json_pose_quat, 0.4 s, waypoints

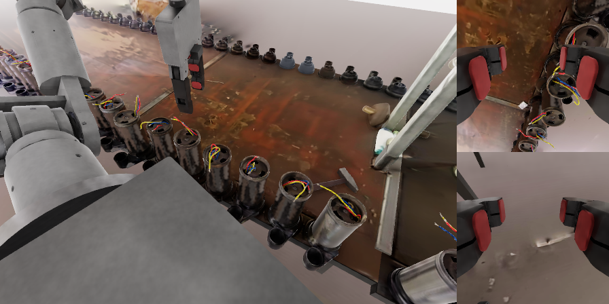R 485 -426 -224, 75 -4 -66, -3 -100 2, 106. L 479 598 279, 7 10 -99, -87 -48 -11, 106. Base. Head 46 48. Camera 120 44 712, 46 48 -74, 72 -69 0
{"right": {"position": [0.485, -0.426, -0.224], "rotation": [0.015, 0.911, -0.009, 0.413], "gripper": 0.106}, "left": {"position": [0.479, 0.598, 0.279], "rotation": [0.061, -0.861, 0.505, -0.006], "gripper": 0.106}, "base": [0.000, 0.000, 0.000], "head": [0.801, 0.836]}

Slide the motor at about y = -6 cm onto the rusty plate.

{"right": {"rotation": [0.016, 0.911, -0.009, 0.412]}, "left": {"position": [0.382, 0.601, 0.269], "rotation": [0.008, -0.794, 0.608, 0.006]}, "base": [0.000, 0.000, 0.002]}
